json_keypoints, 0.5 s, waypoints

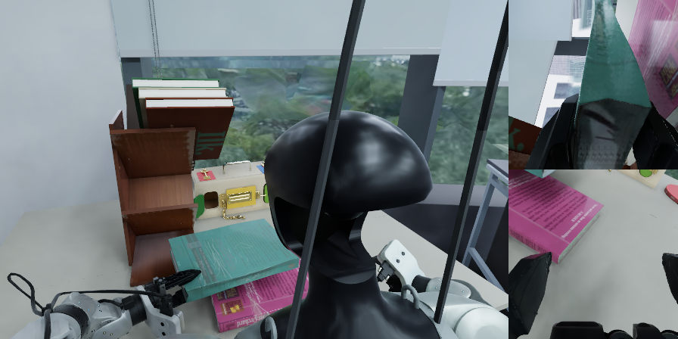R 242 -216 107, 88 36 -32, 45 -84 28, 81. L 301 118 113, 39 -92 -1, -2 1 -100, 29. Camera -176 130 541, 89 -24 -38, -26 -97 0
{"right": {"points": [137.4, -259.3, 145.1, 219.5, -172.9, 92.8, 265.3, -258.1, 121.2]}, "left": {"points": [255.0, 228.7, 114.9, 300.9, 118.2, 89.0, 301.7, 117.9, 137.5]}}

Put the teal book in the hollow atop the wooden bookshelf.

{"right": {"points": [137.4, -259.3, 145.2, 219.5, -172.9, 92.9, 265.3, -258.1, 121.3]}, "left": {"points": [210.3, 201.6, 237.4, 244.9, 94.4, 280.1, 239.3, 101.6, 297.9]}}
